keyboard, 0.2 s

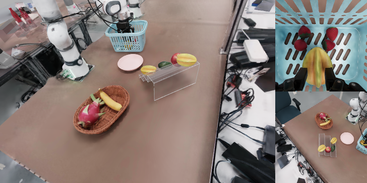R -175 628 1173, 1 100 0, 98 -1 -21, 35. Camera 706, -11 73 67, 99 15 0

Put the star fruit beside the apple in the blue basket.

-
